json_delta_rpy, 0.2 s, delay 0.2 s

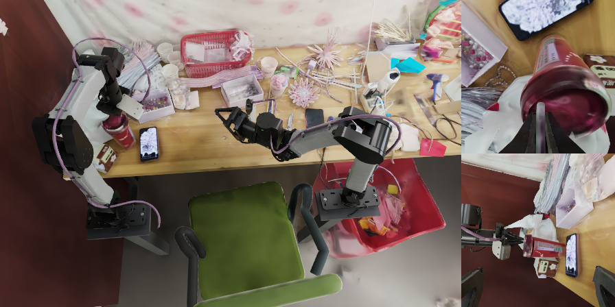R 264 17 203, 60 79 -14, 11 -25 -96, 89. L 325 369 191, 6 15 -99, -91 40 0, 6. Camera -261 26 1040, 42 -3 -91, -8 -100 -1

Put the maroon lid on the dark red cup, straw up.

{"right": {"grip": 1.00}, "left": {"position": {"x": 0.3, "y": -0.2, "z": -2.6}, "rotation": {"roll": 0.2, "pitch": 0.4, "yaw": 0.0}, "grip": 0.00}}
